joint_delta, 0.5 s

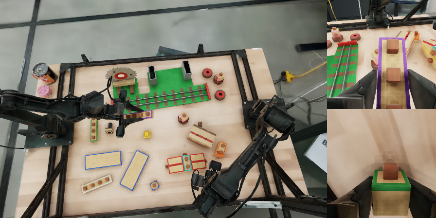R joints 46 123 87 -54 0 68, -284 -188 17, 0 -1 -100, 92 -38 0, 31. L joints 4 78 27 31 7 6, 0 67 164, -7 -94 -32, -99 9 -6, 31. Camera -261 -15 890, 36 -2 -93, -9 -100 -2

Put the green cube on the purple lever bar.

R483471566430505474469 L500500500500500500469
